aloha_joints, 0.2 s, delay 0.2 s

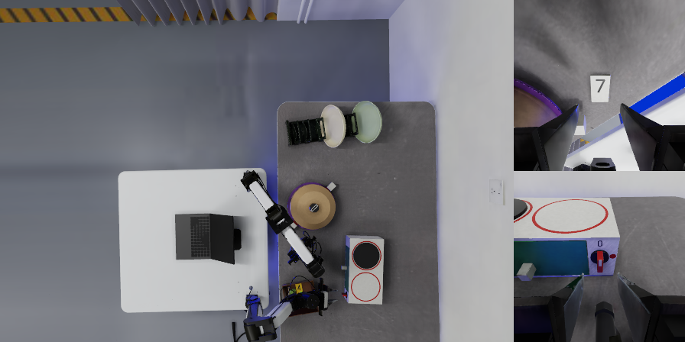R joints 14 87 25 37 15 7, 387 -255 77, 90 -6 -43, -6 -100 0, 39. L joints -54 131 116 -90 1 -8, 218 -15 63, -20 21 -96, -73 -69 0, 50. Camera 63 333 2005, -1 0 -100, 100 -2 -1
[-0.941, 2.294, 2.017, -1.565, 0.020, -0.139, 0.57, 0.253, 1.515, 0.440, 0.645, 0.268, 0.122, 0.44]

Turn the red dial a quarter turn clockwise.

[-0.943, 2.300, 2.016, -1.581, 0.022, -0.134, 0.57, 0.254, 1.512, 0.435, 0.648, 0.259, 0.118, 0.44]
